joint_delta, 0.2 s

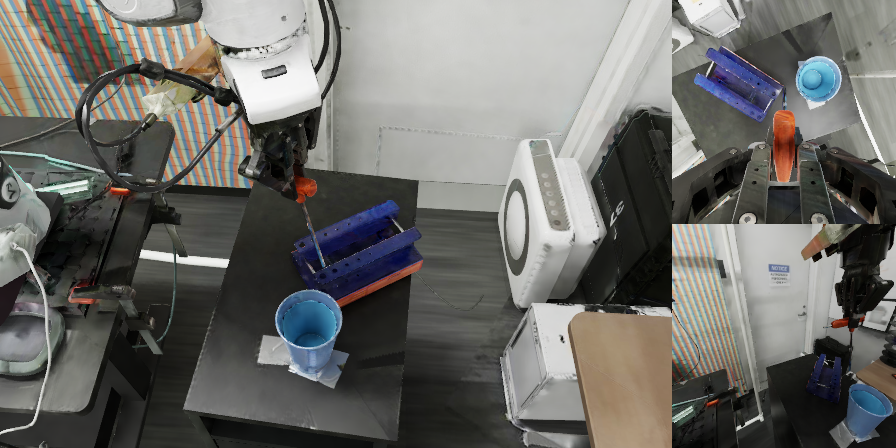R joints -12 -8 4 -131 0 128 15, 513 -76 321, 9 -1 -100, -40 -91 -2, 19. Camera 602 -501 821, -5 59 -80, 100 9 0

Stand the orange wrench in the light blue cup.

R495436443415525587316482
